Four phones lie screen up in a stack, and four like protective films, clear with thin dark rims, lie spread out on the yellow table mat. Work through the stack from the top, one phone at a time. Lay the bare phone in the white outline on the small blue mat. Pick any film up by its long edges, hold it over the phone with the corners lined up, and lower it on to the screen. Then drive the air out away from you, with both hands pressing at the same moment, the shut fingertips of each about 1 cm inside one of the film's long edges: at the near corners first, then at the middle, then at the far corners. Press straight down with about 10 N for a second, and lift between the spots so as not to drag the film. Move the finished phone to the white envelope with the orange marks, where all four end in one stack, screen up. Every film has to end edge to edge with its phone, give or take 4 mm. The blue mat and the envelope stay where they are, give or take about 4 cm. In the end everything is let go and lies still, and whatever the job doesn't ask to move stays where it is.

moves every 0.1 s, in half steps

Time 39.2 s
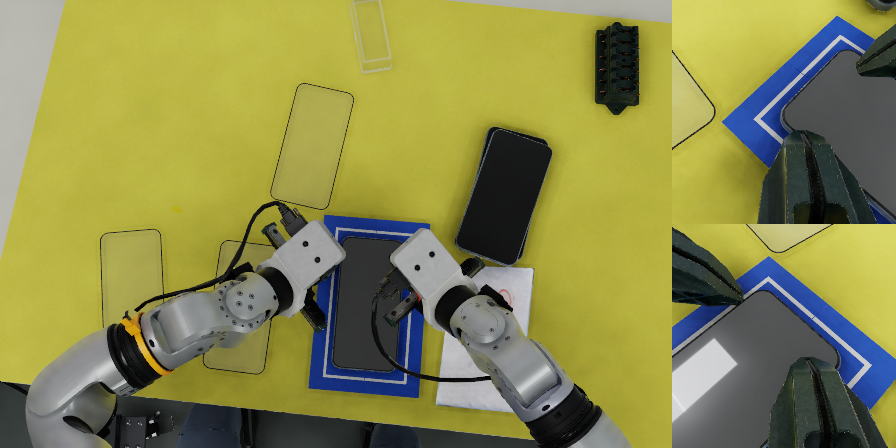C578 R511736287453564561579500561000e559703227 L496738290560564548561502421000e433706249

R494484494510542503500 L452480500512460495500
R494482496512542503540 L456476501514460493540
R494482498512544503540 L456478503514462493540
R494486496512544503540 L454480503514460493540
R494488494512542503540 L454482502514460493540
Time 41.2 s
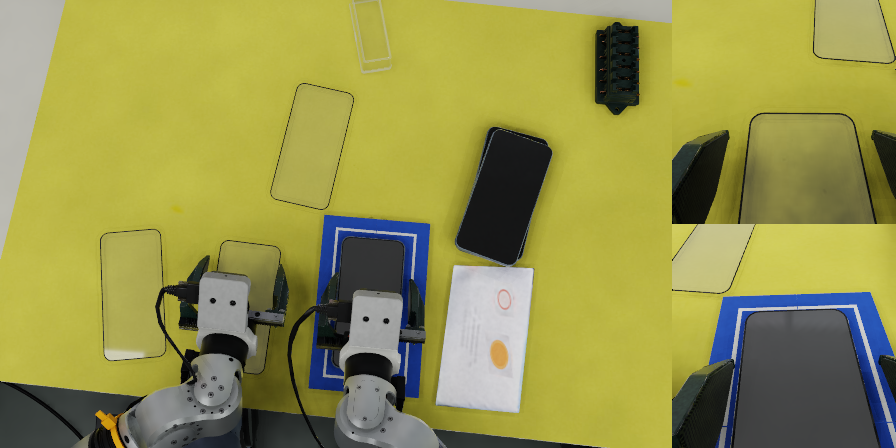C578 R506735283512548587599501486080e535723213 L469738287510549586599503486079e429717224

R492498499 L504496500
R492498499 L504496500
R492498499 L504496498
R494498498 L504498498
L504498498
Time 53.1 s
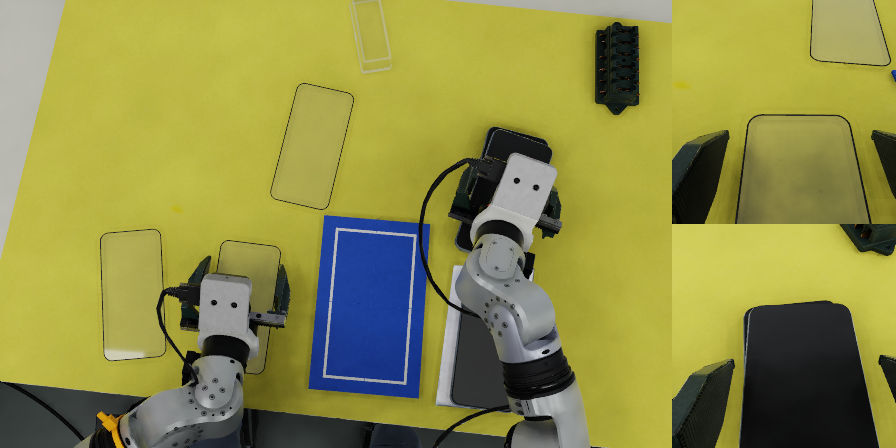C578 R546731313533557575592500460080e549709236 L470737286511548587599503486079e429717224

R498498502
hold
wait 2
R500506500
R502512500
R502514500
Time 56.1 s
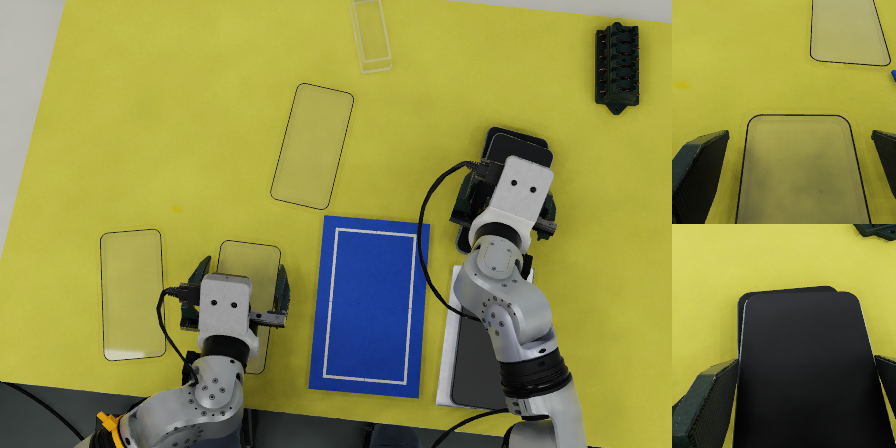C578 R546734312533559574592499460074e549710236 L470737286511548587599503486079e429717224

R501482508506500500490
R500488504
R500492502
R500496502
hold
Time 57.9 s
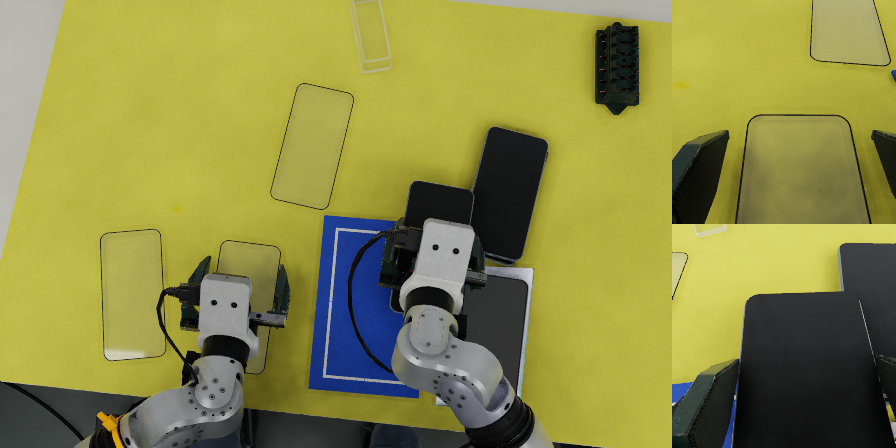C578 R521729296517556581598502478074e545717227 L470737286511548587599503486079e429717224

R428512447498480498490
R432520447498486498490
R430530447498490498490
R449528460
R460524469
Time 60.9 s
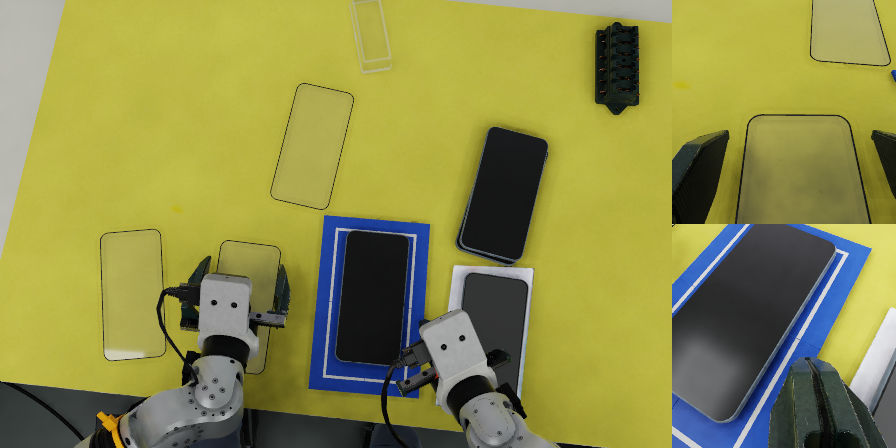C578 R520735269468565569591501541000e563700205 L470737286511548587599503486079e429717224

R530482500506474500500e525440486
R528482502506478500500e517448493
R526484498504478500500
R534490493502478498500
R524486504506486498500
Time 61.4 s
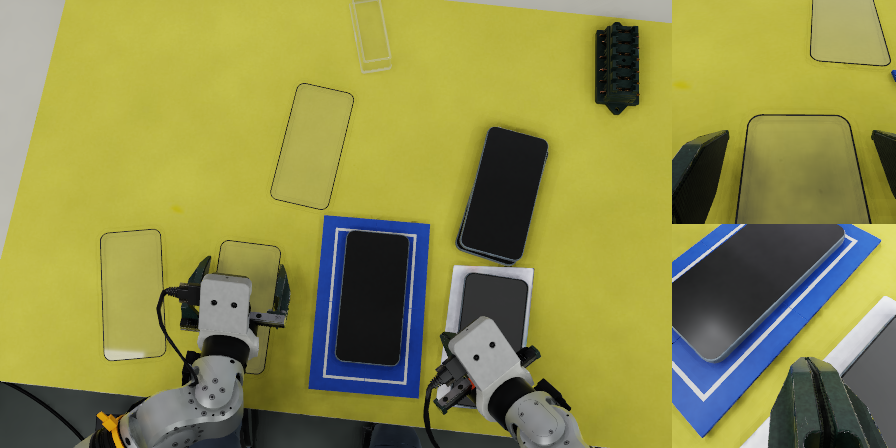C578 R525734265455565561582502557000e567689202 L470737286511548587599503486079e429717224

R523486506506488498500
R520488502504488498500
R524490500504488498500
R524490502504488498500
R524490502504488496500
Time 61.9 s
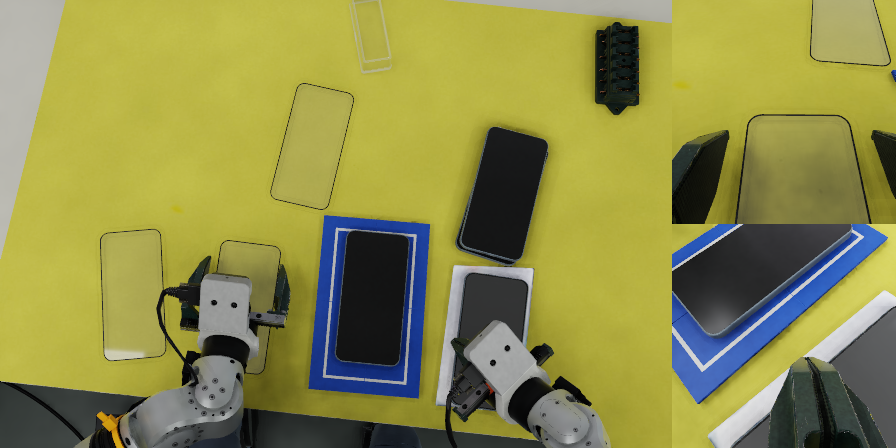C578 R528734263449565556575503566000e567687201 L470737286511548587599503486079e429717224

R522490504504488496500
R517490507504494496500
R513490509
R511490509
R509492509
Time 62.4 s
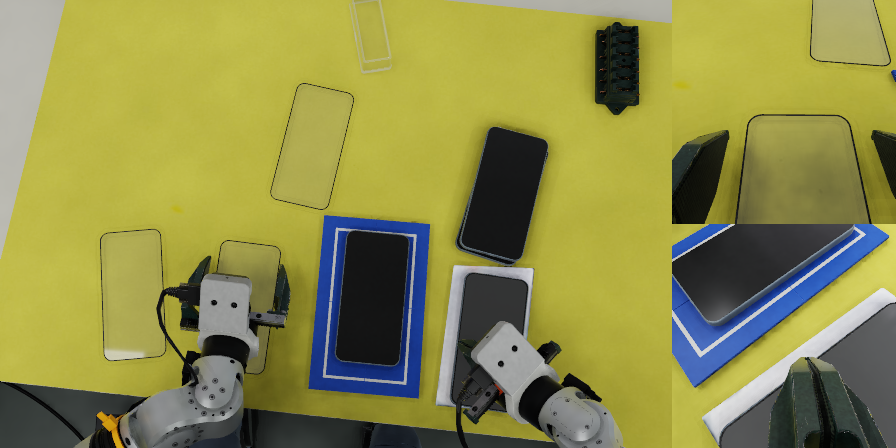C578 R529733263447565554573502569000e568685201 L470737286511548587599503486079e429717224

R509492509
R509492509
R509492507
R504496504
hold
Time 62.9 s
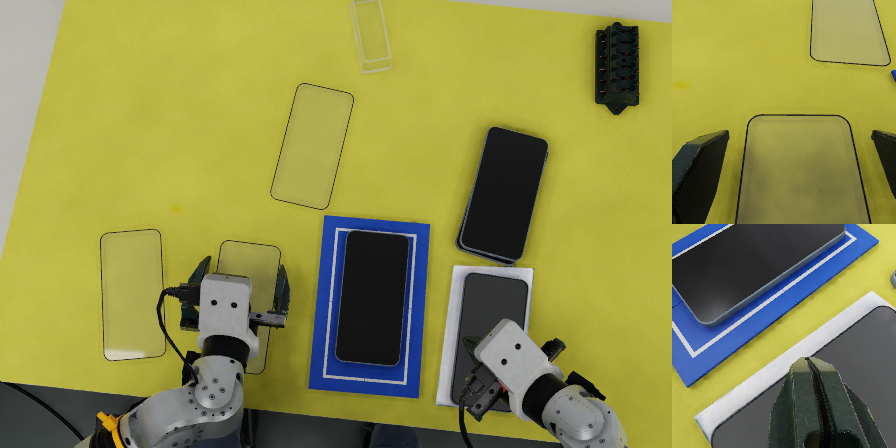C578 R531733264448565555573500568000e568685201 L470737286511548587599503486079e429717224

hold
hold
L500512500
L502526500
L502532500
L502530500
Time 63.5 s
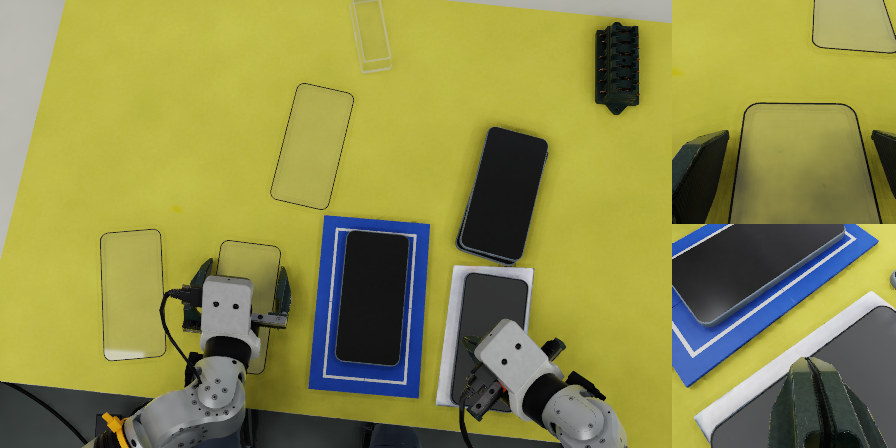C578 R531733264448565555573500568000e568685201 L470741286510549587599503487079e429718223

L500520500
L500512500
L502510498
L502510496
L502510494494502502483
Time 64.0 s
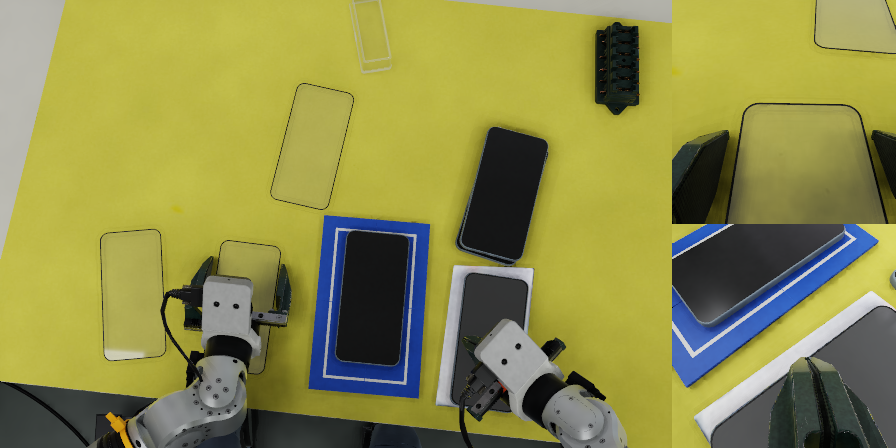C578 R531733264448565555573500568000e568685201 L470742287510547588599503487076e430718223

L502510494494502502483
L502510494496502502490
L502508496496502502492
L502506496496502502492
L500506496496502502492
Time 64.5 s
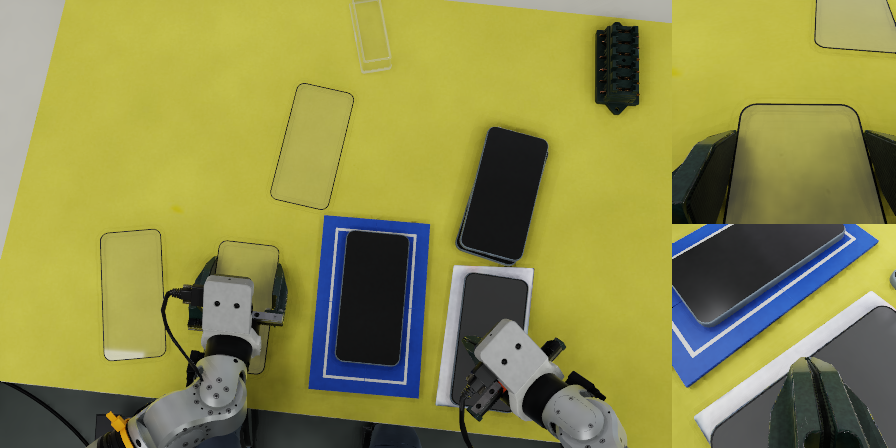C578 R531733264448565555573500568000e568685201 L470742287510547588599503487070e430718223

L500484496
L500462496
L500466498
L496470506506498498490
L495482508506496498490
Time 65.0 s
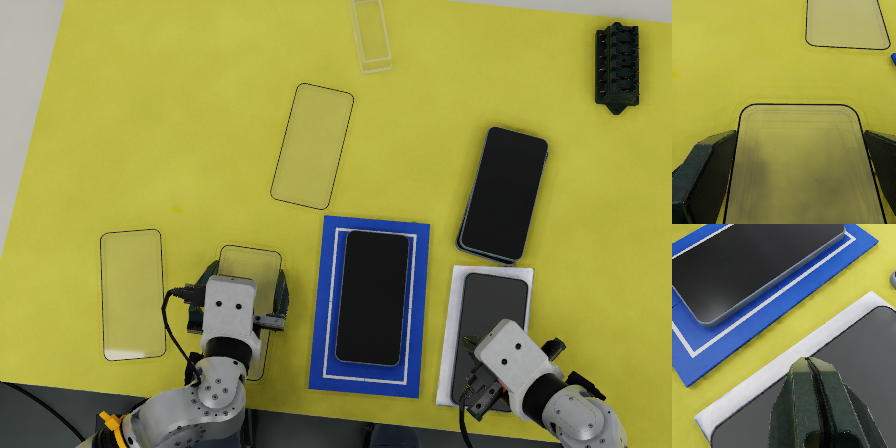C578 R531733264448565555573500568000e568685201 L471740285511551585599505484071e429718224

L497484508506496498490
L497484508506496498490
L499486508506498498490
L498488506
L498490504
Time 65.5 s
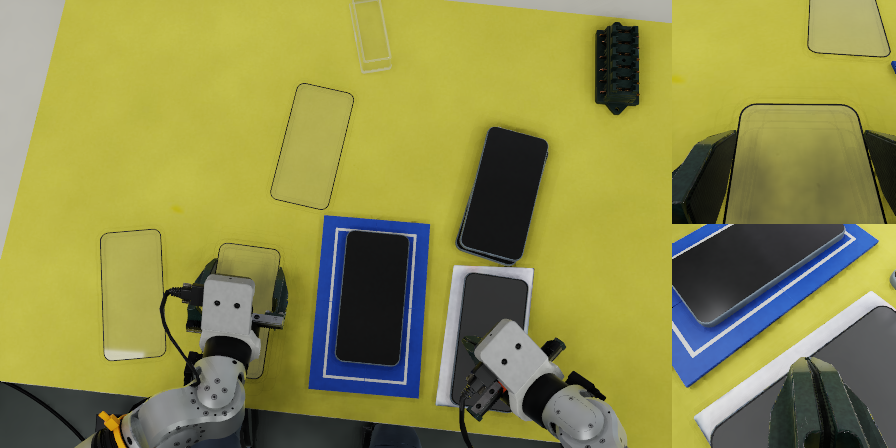C578 R531733264448565555573500568000e568685201 L470738286511550586599504485071e429718224

L498494504
hold
hold
hold
hold
Le483484519
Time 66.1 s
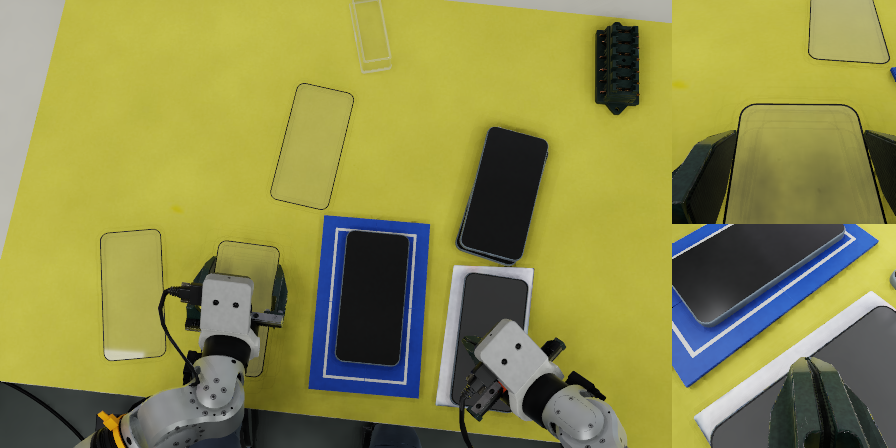C578 R531733264448565555573500568000e568685201 L470737287510548587599504486071e429717225

Le471468540
L504506494e466456555
L505512490494500496490e474454556
L498508494
L492506497
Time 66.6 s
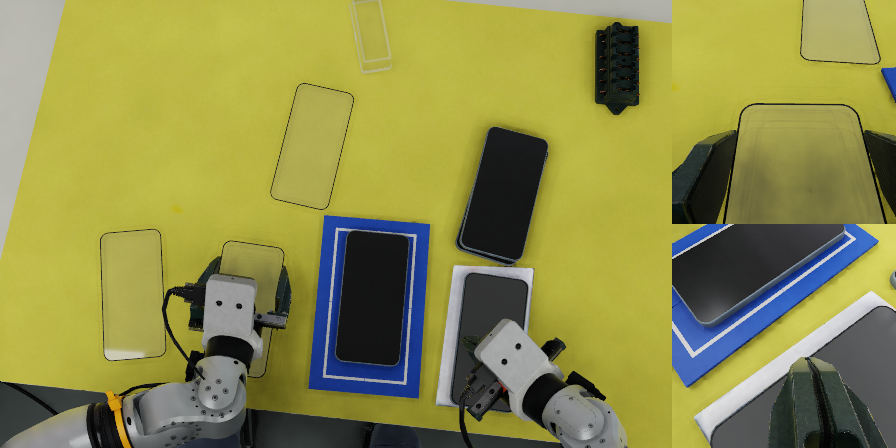C578 R531733264448565555573500568000e568685201 L472738286513549586599503484070e424711234

L488504501
L486498507
L492496507
L496498502
hold
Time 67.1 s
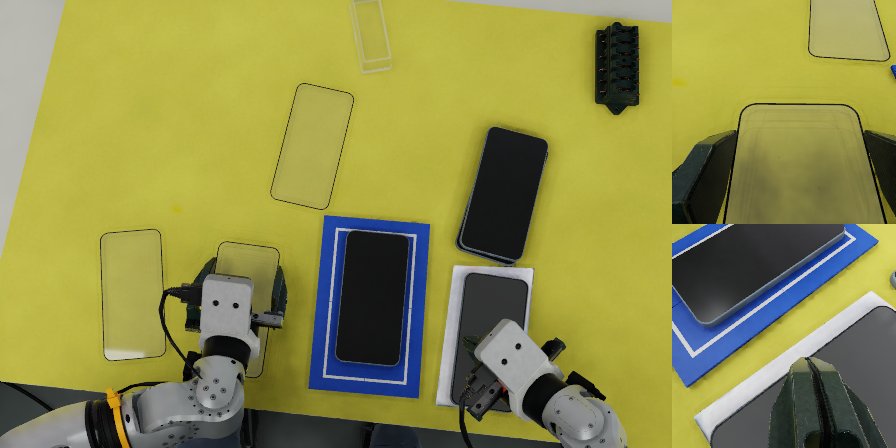C578 R531733264448565555573500568000e568685201 L470738286511549586599504485070e423709235

hold
hold
hold
L528492504
L559486506500498500490
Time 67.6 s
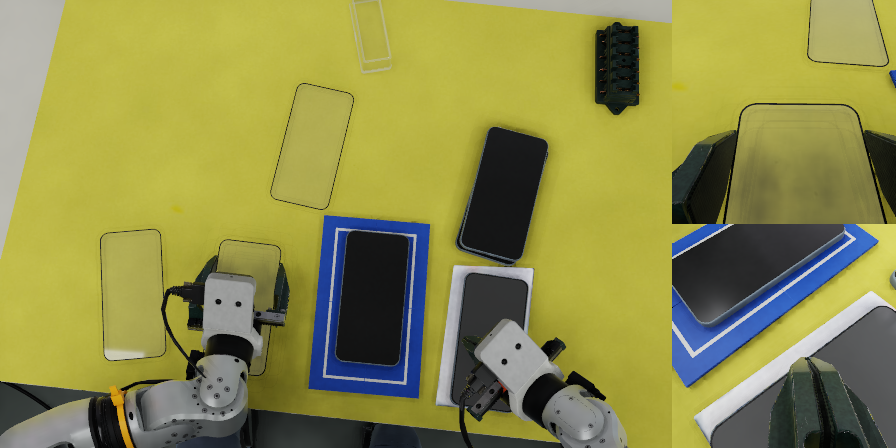C578 R531733264448565555573500568000e568685201 L473737287511548587599503486070e425710236

L548492502
L544502501
L556504504498498502490
L577500504
L571502505500496504490
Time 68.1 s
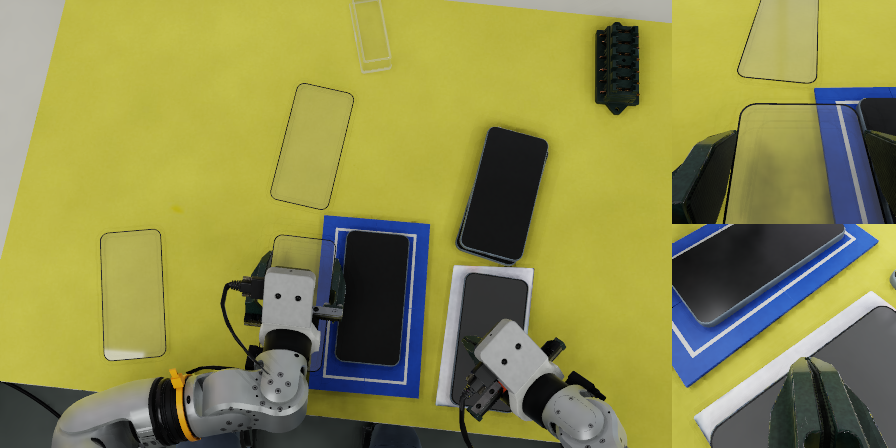C578 R531733264448565555573500568000e568685201 L488735288511549587599502487070e439715242

L569504507500496504490e580522502
L563504507e574518494
L541502509502496504490
L531504510504498504490
L533504508
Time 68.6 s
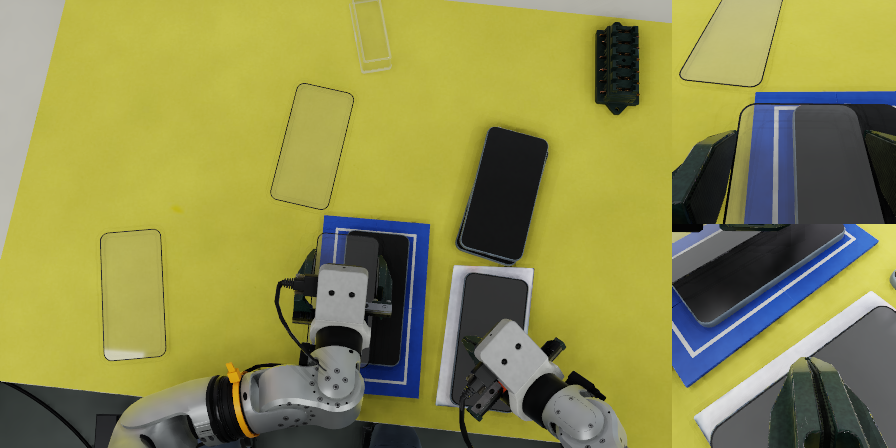C578 R531733264448565555573500568000e568685201 L499736288508549587599503489070e452718242

L533504506
L532502502e535506485
L526502500e531508482
L522500502
L518498505
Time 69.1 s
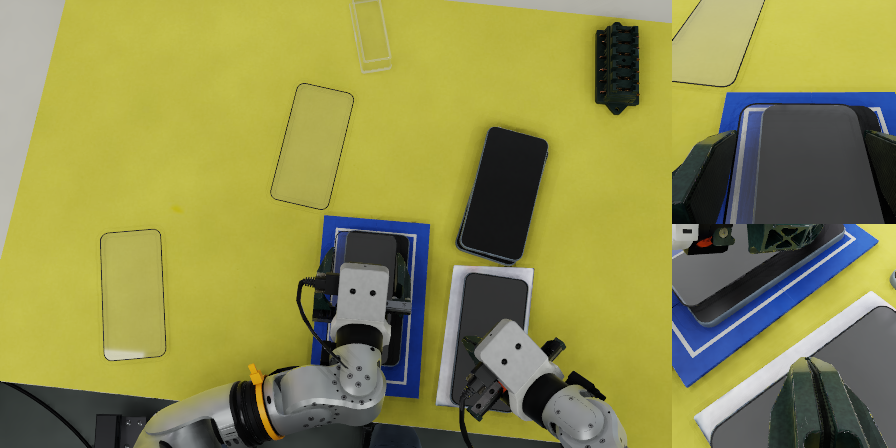C578 R531733264448565555573500568000e568685201 L504738289508549587599504489070e458719240

L522500500502500500490
L522500500
L518498501
L512496499
L510496497
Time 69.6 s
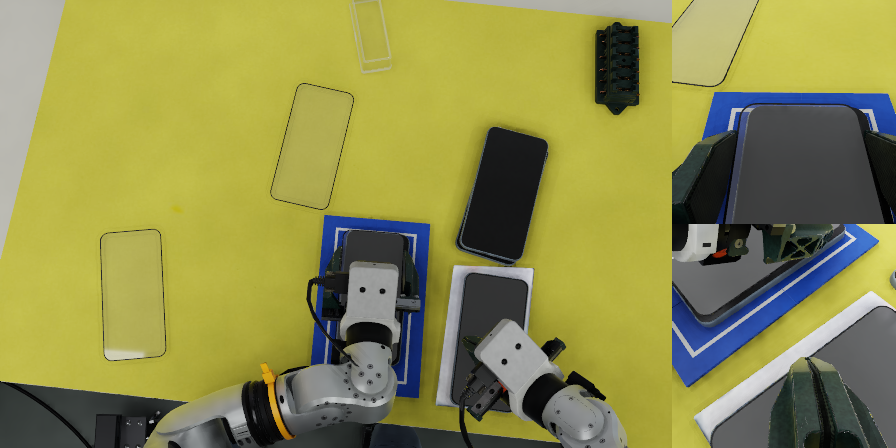C578 R531733264448565555573500568000e568685201 L506739290506548587600504491070e461719240

L510494497
L510494497
L510496497
L508496497
L506496498
L504498498
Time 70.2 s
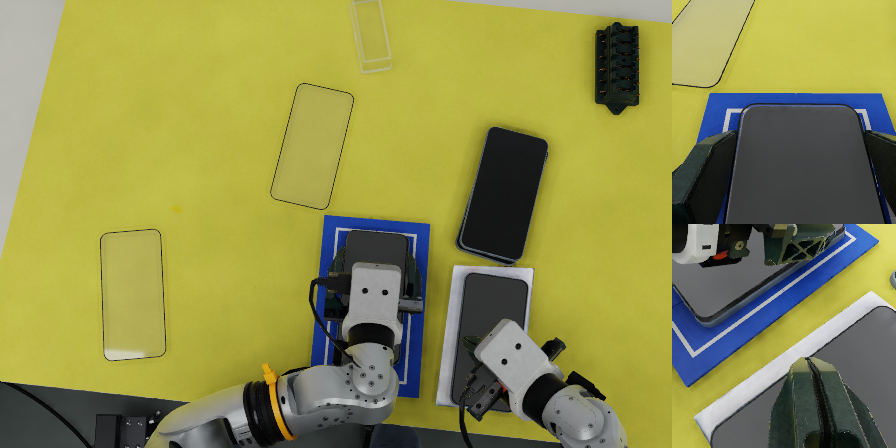C578 R531733264448565555573500568000e568685201 L507739290507548587599504490070e461719240

L502498498
hold
hold
hold
hold
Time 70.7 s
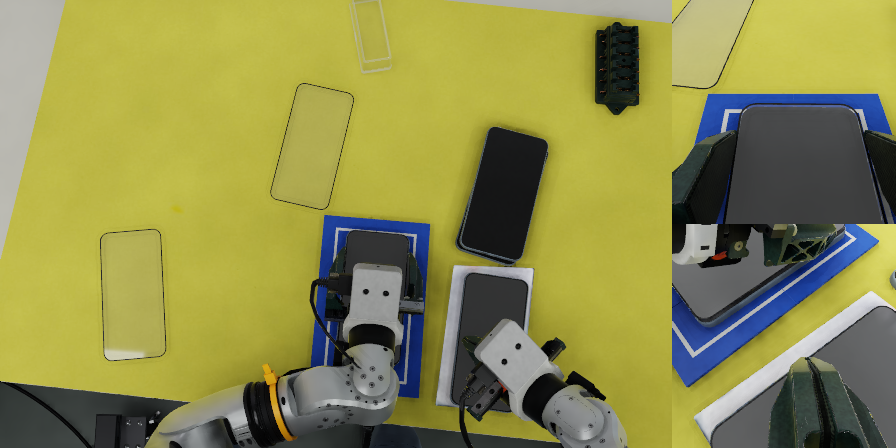C578 R531732264448565555573500568000e568685201 L507738289508548588599503489070e461719240

L500500500500500500514
L500500500500500500510
L500500500500500500507
hold
hold
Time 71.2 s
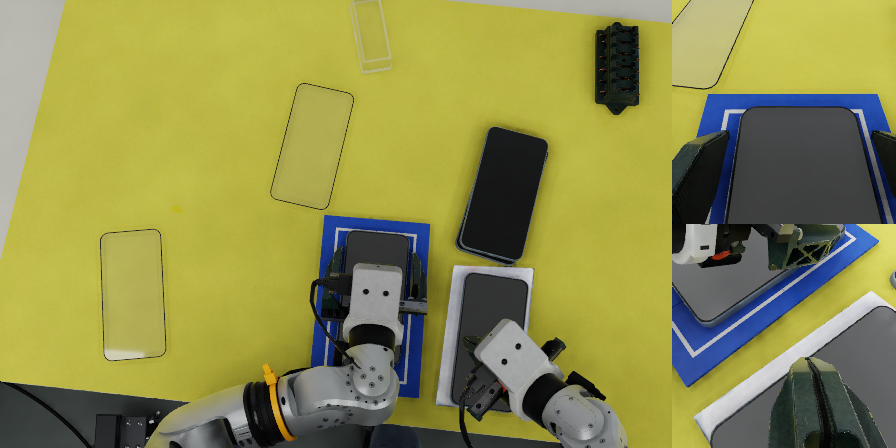C578 R531732264448565555573500568000e568685201 L507738289508548588599503489079e461719240

hold
L500490500
L500478500
L495478484496514502500
L488486471492528505500
L487492459490540505460
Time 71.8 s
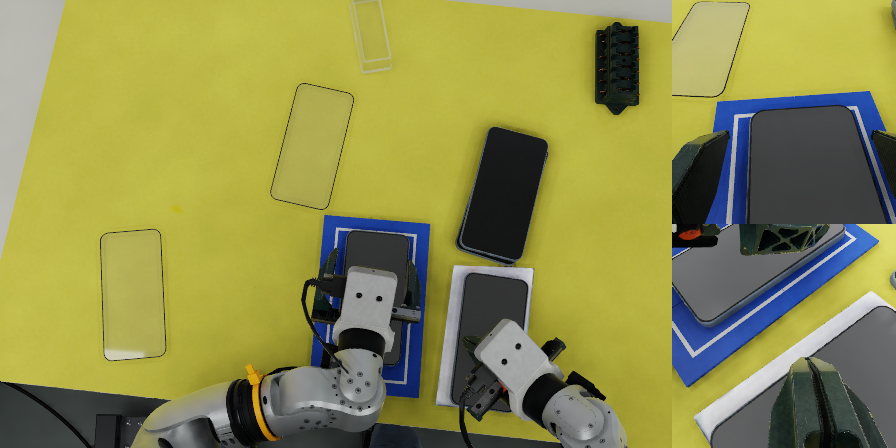C578 R531732264448565555573500568000e568685201 L505735287515549586598506479072e456719241

L488494453488542505460e447506490
L494496448488544503460e451504488
L490496453488544503460
R486502499 L487498459490542505467
R472502496 L491502455488542503485
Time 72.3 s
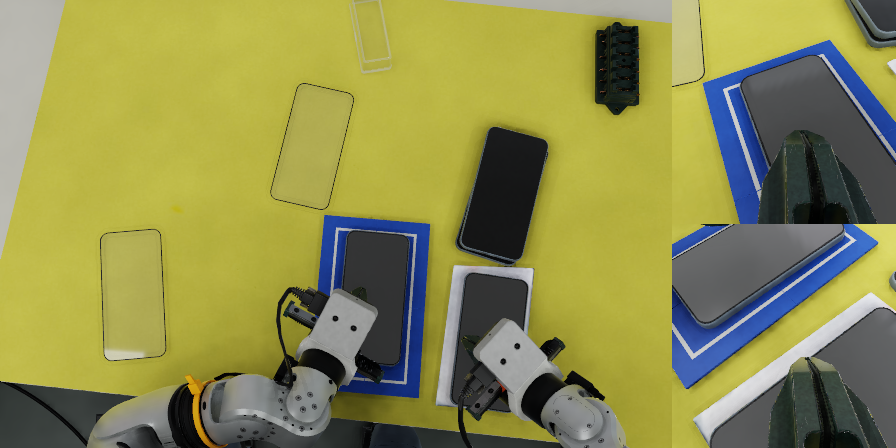C578 R530732264448565556573500568000e568685201 L502734278539555573585507449000e444718240

R451506492 L488504453488542503500
R443508488 L488504453488542503500
R441508486 L489504457488538503500
R447508486 L491502467490532503500
R455508485 L492500475492524503500
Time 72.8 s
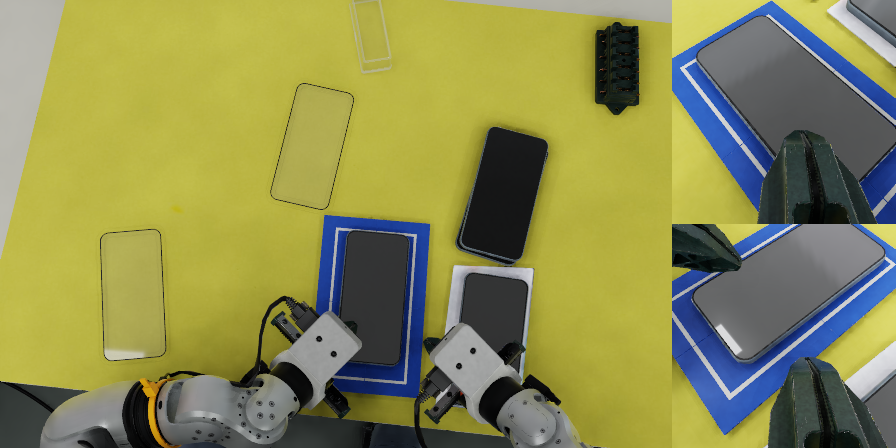C578 R519733263448564557573498568000e567689204 L500735269556561555567505426000e434714242

R465508487 L495500482494518500500
R471508488 L493502485494514500500
R473506490 L493500488496512500500
R475504490 L491500491496512502500
R477504490 L493500490496512502500
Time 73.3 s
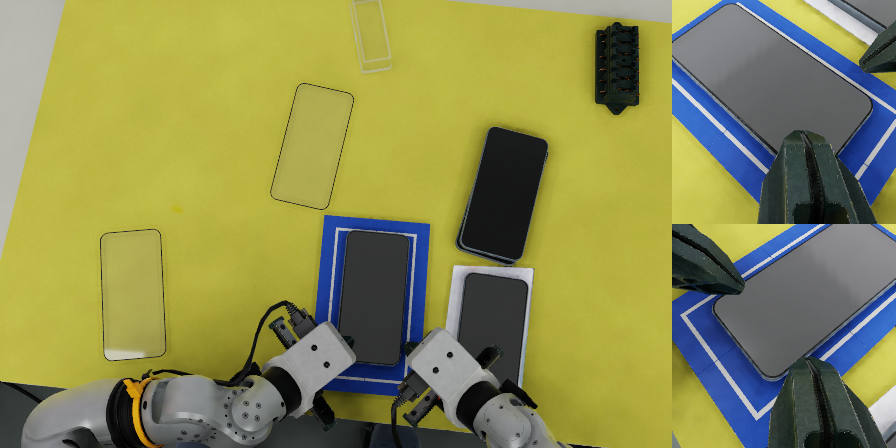C578 R514734262449565556573499568000e567692205 L499735265562563546557504418000e431711242

R477504492 L491500491496512502500
R475504492 L491500491496510500500
R481502491e501500510 L494500494498506500500
R485502491e503494508 L496500500
R489500493 L496500504
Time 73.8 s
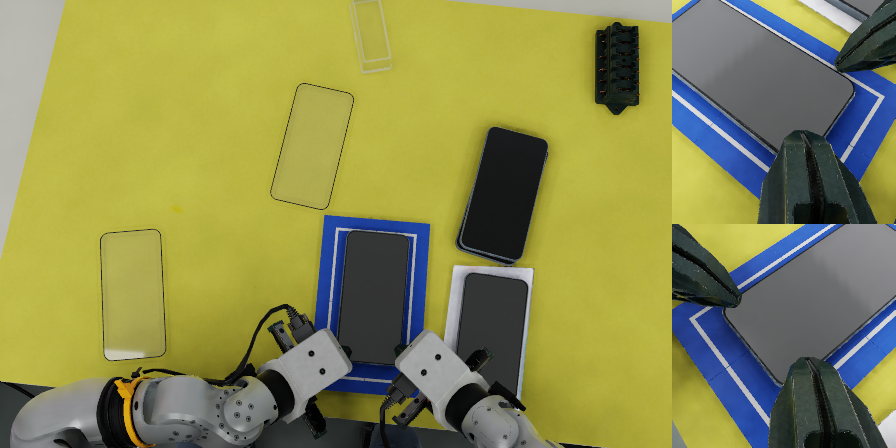C578 R512735262449566556573499568000e567693207 L499735263565564540551502414000e429709242

R490498495 L494500506
R492498497 L494500504
R492498497 L494500506
R494500496 L496500504
R498502496 L496500504
